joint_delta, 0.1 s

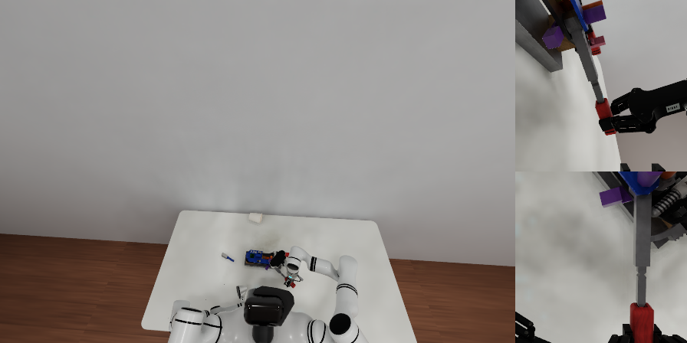R joints 53 95 -144 -89 62 82 25, 249 -145 71, -6 -6 -100, 74 -68 0, 22. L joints -9 -111 172 58 159 -46 107, 169 -81 105, 26 -94 -21, -19 -26 95, 30. Camera -51 22 1338, 66 3 -75, 4 -100 0

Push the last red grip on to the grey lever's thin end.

R512509505518506499494478 L500500500500500500500501
